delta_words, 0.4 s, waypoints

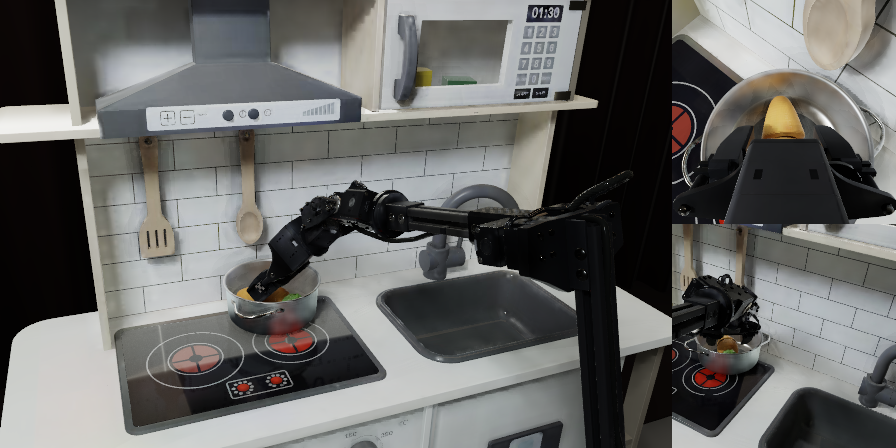R -70 362 674, -56 76 33, 49 -2 87, 44. Camera 410, 1 38 92, 100 -3 0

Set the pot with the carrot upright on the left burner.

R right 6 down 5 away 2 cw 1 open 5
